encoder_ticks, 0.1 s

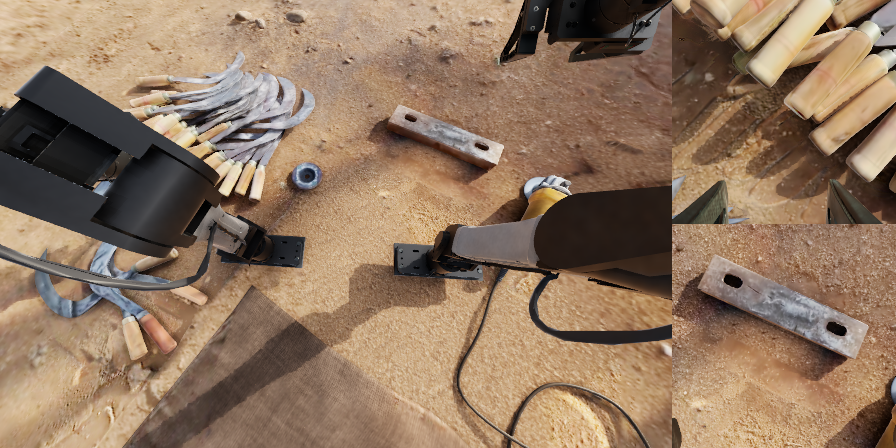R joints -13 78 99 -84 -5 -12, 277 -268 356, 46 -1 -89, 1 -100 1, 98. L joints 69 76 51 -38 21 56, 165 485 169, 49 26 -83, 20 -96 -18, 49. Camera -82 6 601, 28 6 -96, 7 -100 -4
1897,2935,3175,1088,1987,1908,98,2838,2912,2624,1613,2291,2681,49

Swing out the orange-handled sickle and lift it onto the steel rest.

1897,2935,3175,1088,1987,1908,98,2788,2978,2676,1568,2333,2804,50
